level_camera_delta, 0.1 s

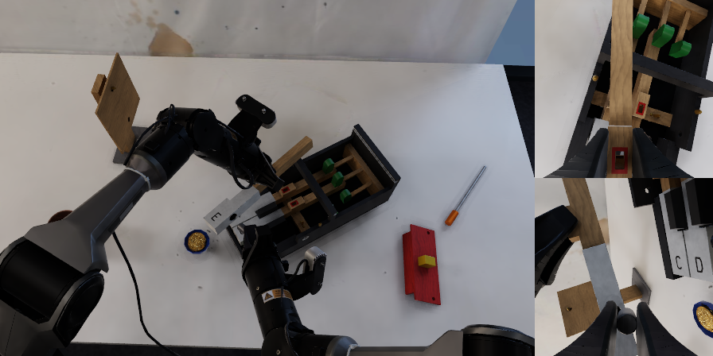R -28 705 255, -26 39 88, -4 91 -41, 13. L -6 689 373, 46 87 17, 68 -22 -70, 16. Camera 875, 0 89 46, 100 0 0

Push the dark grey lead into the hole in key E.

R498493504504503502487 L500500500500500500484
